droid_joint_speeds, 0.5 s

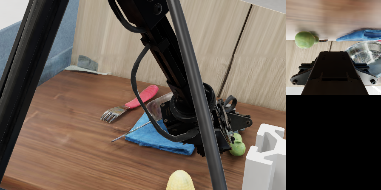R joints -25 28 30 -52 -51 -154, 412 -83 43, 92 23 -32, -24 97 1, 20. Camera -159 -219 377, 81 36 -47, 41 -91 0

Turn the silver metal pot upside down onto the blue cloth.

[-0.15, -0.42, 0.16, -0.90, 0.48, 0.73, 0.61]
